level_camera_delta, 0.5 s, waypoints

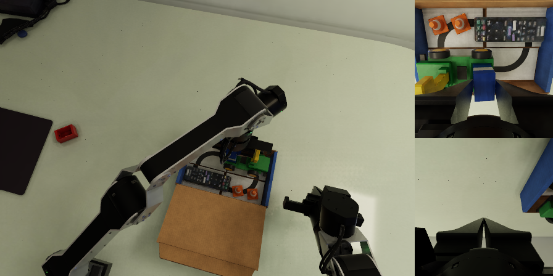R 258 657 109, 16 71 69, -97 0 23, 0. L 59 652 208, -1 100 0, -97 -1 26, 27. Camera 771, -1 94 35, 100 1 0

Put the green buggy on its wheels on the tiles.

R504500500500502499500 L505499498500500499483
